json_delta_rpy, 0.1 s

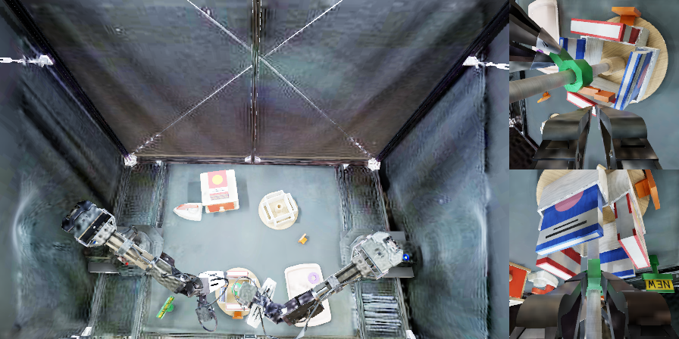R -171 15 163, 30 58 -76, -89 46 1, 12. L -121 91 159, 11 -56 -82, -16 81 -57, 0. Camera -224 9 1256, 44 -1 -90, 1 -100 2

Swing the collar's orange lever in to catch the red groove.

{"right": {"grip": 0.00}, "left": {"position": {"x": -3.7, "y": 2.3, "z": 0.0}}}
